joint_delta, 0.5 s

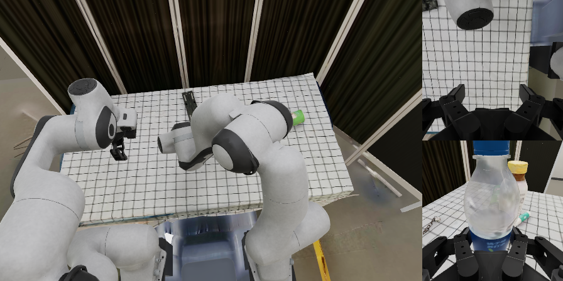R joints 21 27 18 -125 -71 95 108, 485 -136 138, 36 -86 -37, -92 -39 2, 53. L joints 1 -40 0 -153 0 113 45, 337 257 321, 1 0 -100, -100 -1 -1, 85. Camera -109 -39 1114, 49 -2 -87, -7 -100 -2

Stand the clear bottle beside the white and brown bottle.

R509522492508487488528460
